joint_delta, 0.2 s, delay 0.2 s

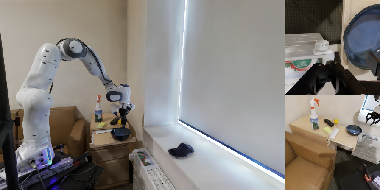R joints -9 22 -10 -127 34 150 -6, 543 -170 134, 17 17 -97, 69 69 24, 50. Camera -382 -806 542, 89 44 -14, 45 -89 2

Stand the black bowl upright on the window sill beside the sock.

R487587534537552548462501
